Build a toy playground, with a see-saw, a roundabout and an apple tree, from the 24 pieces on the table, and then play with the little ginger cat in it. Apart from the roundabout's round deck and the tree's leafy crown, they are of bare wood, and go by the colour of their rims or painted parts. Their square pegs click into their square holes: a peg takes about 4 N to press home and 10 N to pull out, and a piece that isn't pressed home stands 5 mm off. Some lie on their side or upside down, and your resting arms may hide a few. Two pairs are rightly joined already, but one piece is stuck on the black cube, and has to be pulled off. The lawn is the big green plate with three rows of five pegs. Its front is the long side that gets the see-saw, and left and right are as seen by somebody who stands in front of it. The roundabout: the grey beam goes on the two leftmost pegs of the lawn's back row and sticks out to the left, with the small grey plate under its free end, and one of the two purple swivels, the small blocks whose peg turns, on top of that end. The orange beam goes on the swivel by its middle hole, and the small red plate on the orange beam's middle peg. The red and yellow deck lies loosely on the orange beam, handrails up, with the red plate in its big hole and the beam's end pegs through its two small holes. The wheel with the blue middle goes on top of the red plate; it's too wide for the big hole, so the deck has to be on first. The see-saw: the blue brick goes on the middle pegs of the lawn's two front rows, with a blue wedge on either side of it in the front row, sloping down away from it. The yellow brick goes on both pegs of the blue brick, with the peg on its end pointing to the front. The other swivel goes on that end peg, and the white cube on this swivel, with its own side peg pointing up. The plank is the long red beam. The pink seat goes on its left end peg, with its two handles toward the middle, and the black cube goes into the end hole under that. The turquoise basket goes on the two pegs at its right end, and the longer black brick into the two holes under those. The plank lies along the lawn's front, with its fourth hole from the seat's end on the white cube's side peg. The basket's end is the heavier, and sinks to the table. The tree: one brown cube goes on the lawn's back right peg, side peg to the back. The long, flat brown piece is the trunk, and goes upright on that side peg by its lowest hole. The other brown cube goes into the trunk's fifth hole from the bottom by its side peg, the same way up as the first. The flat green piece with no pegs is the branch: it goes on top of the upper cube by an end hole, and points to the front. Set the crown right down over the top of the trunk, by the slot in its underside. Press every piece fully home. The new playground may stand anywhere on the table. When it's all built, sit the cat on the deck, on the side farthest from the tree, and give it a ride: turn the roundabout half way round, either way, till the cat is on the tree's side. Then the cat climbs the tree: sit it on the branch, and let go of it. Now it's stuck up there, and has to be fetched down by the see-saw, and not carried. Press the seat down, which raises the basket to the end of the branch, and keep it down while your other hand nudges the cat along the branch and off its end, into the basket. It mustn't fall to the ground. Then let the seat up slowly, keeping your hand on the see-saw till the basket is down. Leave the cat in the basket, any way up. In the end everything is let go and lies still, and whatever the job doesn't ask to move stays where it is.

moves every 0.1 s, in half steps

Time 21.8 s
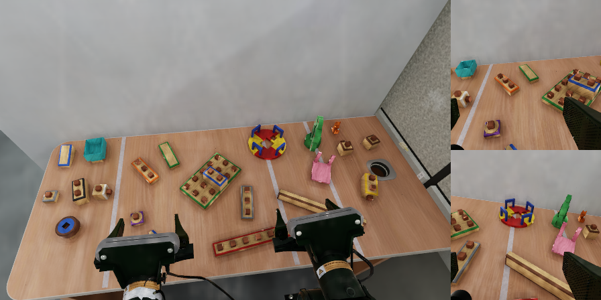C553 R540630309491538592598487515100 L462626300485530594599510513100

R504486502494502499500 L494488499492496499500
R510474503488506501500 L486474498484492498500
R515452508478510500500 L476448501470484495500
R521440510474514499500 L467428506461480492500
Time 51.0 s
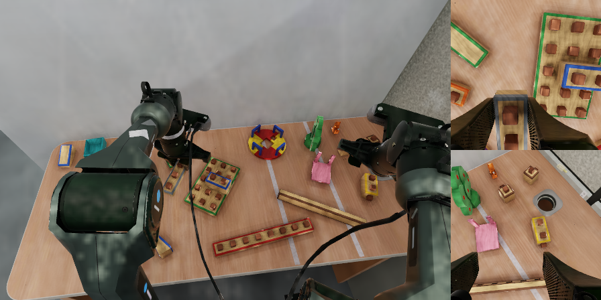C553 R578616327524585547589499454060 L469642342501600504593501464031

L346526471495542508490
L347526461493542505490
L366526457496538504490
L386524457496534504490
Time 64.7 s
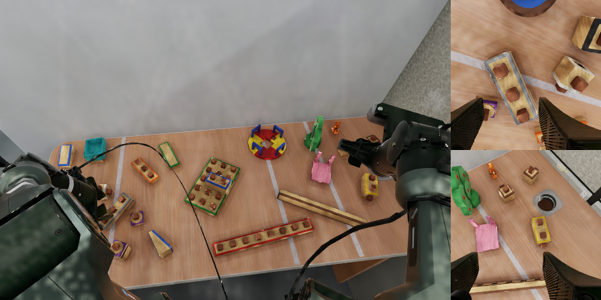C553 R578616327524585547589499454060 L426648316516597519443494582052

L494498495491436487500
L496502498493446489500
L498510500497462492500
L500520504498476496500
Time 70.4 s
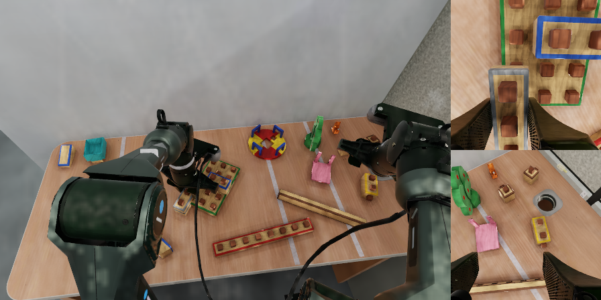C553 R578616327524585547589499454060 L477654329501600498591498459031

L507512507
L501504506
L500498504
L498496502
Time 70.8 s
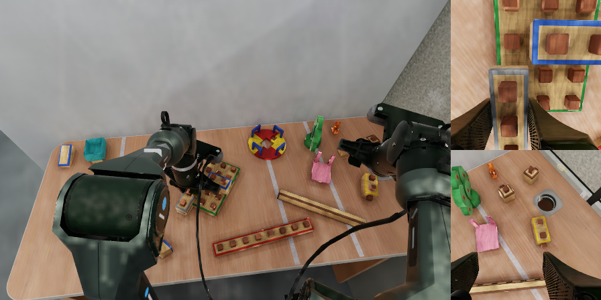C553 R578616327524585547589499454060 L478655329501600499591498458031

L498496502
L498496502
L498496504
L498496502
L498496502
L500496502
L500496502
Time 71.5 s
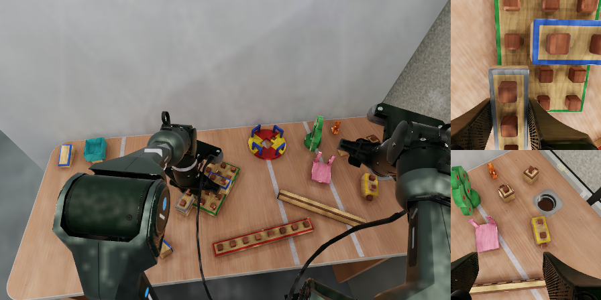C553 R578616327524585547589499454060 L478655329500600499591499458031

L500496502
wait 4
L502500502
L504502504
L504502504
L504504504
L504504504
L504504504
L502504504
L502504504
L502504504
L502504504
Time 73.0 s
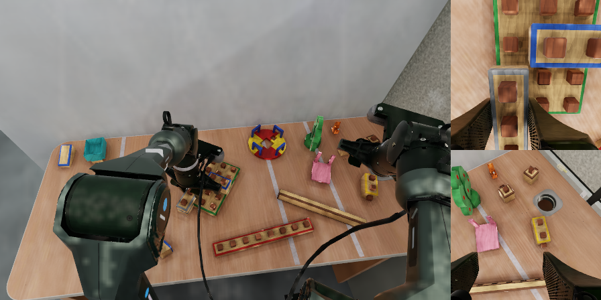C553 R578616327524585547589499454060 L478655330500600500591499458031

L500504502
hold
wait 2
L500504500
L500508500
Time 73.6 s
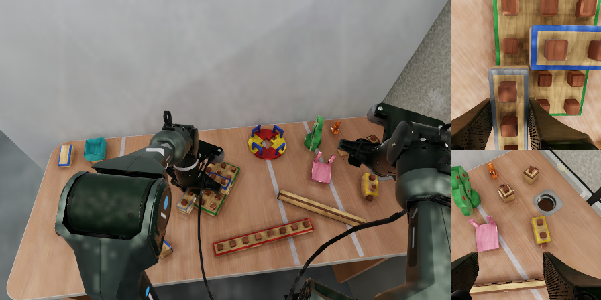C553 R578616327524585547589499454060 L478656330500600499591499458031

L500508500
L500506500
L500506498498502502490
L500508496
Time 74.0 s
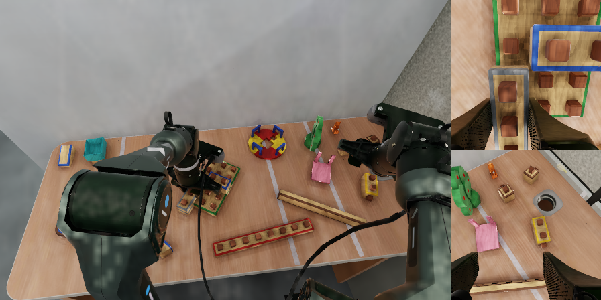C553 R578616327524585547589499454060 L478656330500600499590500457031

L499510494
L499510494496500500490
L499508494
L499506494
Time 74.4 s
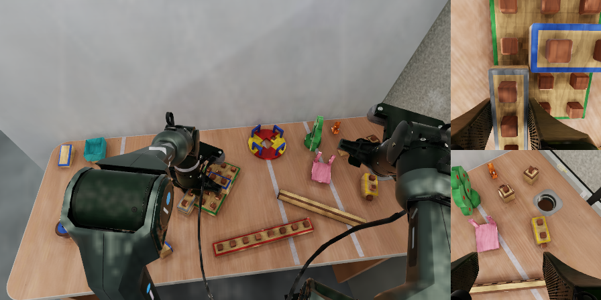C553 R578616327524585547589499454060 L478657330500600498590499457031

L499504494
L499502494
L499502494
L499502494
L499502494
L499502494
L501502494
L500502496
L500502496
L500502496
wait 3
L500506496
L498512496
L499516494496500502490
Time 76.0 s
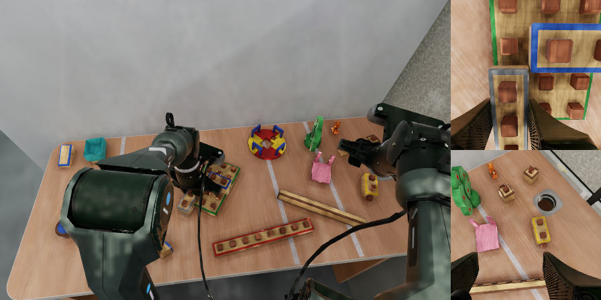C553 R578616327524585547589499454060 L478658330500600499590500457031

L499522492
L499526490492500501490
L499530488492500501490
L497528488492500501490
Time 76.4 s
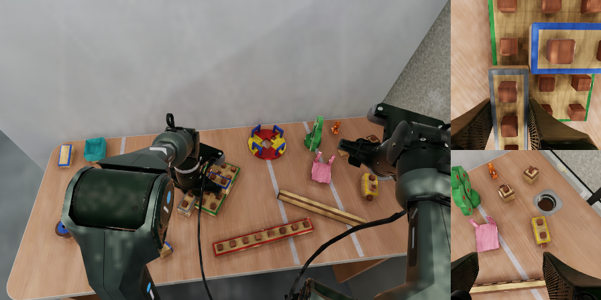C553 R578616327524585547589499454060 L478659330500600499590499457031

L498524486492500501490
L499522490494500501490
L499522492494500501490
L499514494
L498506498498500502490
L500500500
L500494502500500500490
L500496504
L500496504
L500496504
L500496504
L500496504
L500496504
L500496504
L500496502
L500496502
L500498502
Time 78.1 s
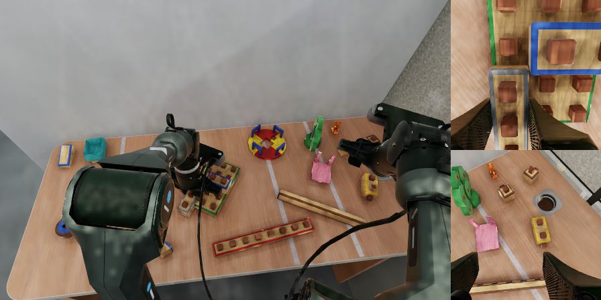C553 R578616327524585547589499454060 L478659330500600498590499457031

L500498504
L502498504
hold
hold
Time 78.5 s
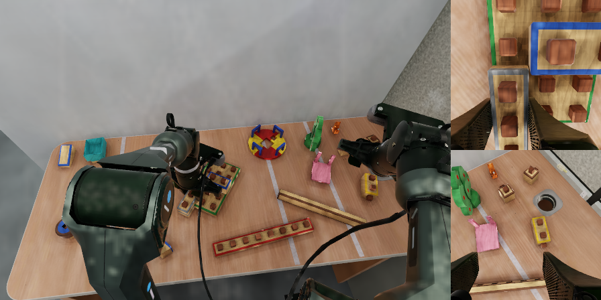C553 R578616327524585547589499454060 L478659330500600498590499457031

hold
L500500504502500500514
L500500504502500500505
hold
hold
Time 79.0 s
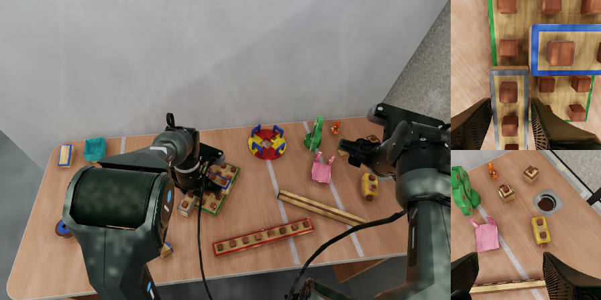C553 R578616327524585547589499454060 L478658330500600498590499457037

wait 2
L498500500500500500504
L496500502
L494500501500500500505
L492500503
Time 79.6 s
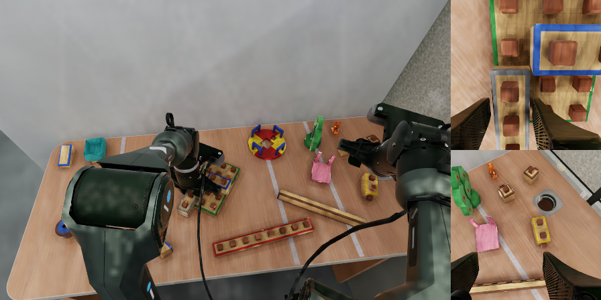C553 R578616327524585547589499454060 L478658330500600498590499457040

L494484501
L496466500
L478446502503494490508
L457432503506490481508
